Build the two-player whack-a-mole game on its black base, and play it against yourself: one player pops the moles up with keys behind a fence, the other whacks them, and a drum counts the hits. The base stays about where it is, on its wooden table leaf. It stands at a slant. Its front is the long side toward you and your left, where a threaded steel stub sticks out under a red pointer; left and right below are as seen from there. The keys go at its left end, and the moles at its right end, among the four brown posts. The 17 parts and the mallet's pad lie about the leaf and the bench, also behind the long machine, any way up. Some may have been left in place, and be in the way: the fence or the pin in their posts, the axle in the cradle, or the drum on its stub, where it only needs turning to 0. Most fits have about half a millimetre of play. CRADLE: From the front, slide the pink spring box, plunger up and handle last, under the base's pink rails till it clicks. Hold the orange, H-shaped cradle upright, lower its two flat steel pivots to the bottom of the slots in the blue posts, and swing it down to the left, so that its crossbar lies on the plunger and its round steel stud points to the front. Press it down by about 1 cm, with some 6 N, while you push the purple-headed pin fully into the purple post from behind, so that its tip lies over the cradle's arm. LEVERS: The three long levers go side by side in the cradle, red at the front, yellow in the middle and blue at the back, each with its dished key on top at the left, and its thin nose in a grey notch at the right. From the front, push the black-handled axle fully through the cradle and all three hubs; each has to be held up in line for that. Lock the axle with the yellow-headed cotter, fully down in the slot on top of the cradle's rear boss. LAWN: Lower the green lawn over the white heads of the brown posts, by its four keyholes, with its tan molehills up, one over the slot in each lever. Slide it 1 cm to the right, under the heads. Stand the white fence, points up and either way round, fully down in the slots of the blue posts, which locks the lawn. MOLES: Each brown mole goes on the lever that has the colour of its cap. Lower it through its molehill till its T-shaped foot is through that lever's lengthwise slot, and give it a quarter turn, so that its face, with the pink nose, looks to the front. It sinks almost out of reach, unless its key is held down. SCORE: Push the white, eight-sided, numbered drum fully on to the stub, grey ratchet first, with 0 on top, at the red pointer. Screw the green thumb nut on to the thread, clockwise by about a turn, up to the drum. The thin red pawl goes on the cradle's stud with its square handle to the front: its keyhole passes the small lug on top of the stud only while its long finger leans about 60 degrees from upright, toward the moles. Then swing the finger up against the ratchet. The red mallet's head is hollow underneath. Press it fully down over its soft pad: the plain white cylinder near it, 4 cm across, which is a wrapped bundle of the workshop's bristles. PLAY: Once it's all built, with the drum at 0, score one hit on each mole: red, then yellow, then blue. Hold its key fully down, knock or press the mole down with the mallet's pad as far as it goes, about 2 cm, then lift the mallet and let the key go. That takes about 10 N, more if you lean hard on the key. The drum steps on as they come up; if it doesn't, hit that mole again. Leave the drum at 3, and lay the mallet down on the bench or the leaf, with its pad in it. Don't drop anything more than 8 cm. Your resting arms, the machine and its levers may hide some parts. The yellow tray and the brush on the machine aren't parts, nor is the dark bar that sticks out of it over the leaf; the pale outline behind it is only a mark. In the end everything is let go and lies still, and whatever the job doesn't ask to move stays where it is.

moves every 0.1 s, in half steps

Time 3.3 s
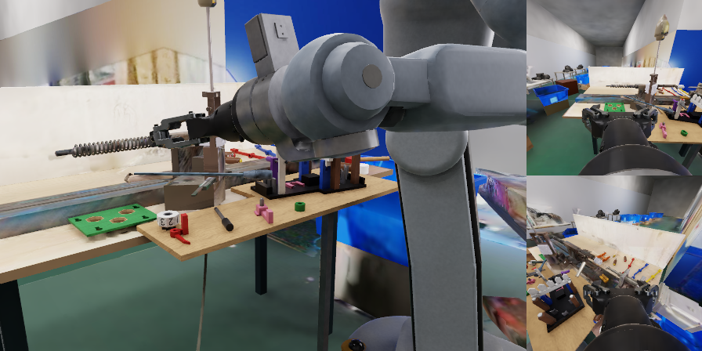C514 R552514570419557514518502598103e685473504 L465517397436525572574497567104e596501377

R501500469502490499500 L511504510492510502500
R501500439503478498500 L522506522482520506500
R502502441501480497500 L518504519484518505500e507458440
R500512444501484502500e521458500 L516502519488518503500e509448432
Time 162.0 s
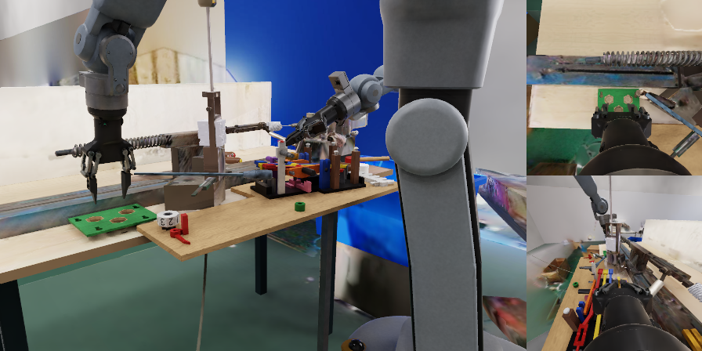C514 R510538508424545453449505586007e647476575 L417558449485598513574502567057e476413414

R507524496
R508526498
R508528498
R508526498
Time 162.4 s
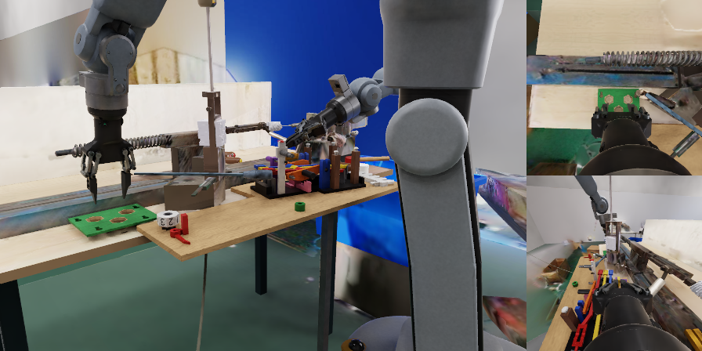C514 R510540508424544452449504586007e646477574 L417558449485598513574502567057e476413414

R510522497
R511520498
R511520498
R511520498
R511520498
R511520498
R511520498
R511520498
R511520498
R511520498
R511520498
R511520498
R511520498
R511514498
R512508497501500497494
R512502497
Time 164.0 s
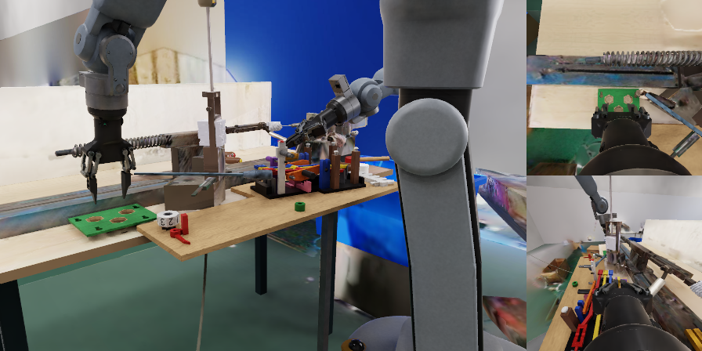C514 R510540507424544453449504586007e646477574 L417558449485598513574502567057e476413414

R511496496
R508490498
R506486499
R506488499
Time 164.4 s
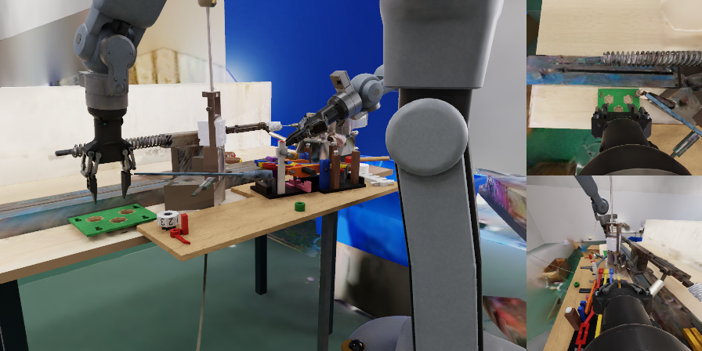C514 R511538507424545453449505586007e647475575 L417558449485598513574502567057e476413414

R503488498
R501490497
R501496497498500497494
hold
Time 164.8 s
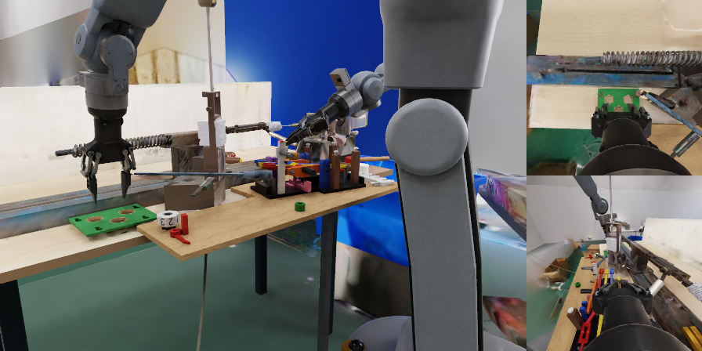C514 R512537507425546453449506586007e647474575 L417558449485598513574502567057e476413414

R499496498
R499496498
R499496498
hold
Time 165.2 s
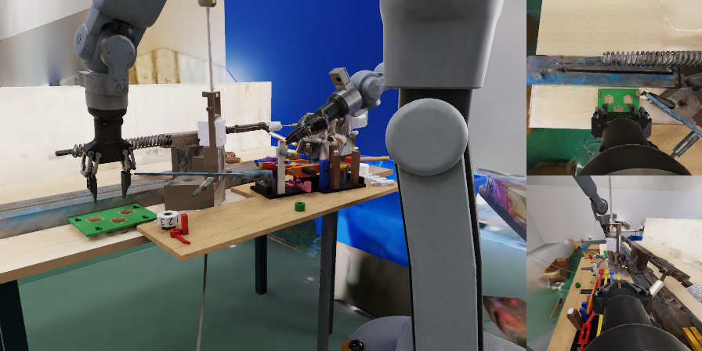C514 R511536507425546452449506586007e647474576 L417558449485598513574502567057e476413414

hold
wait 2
R499502498499500503494
R498506497498498504494
R501514497
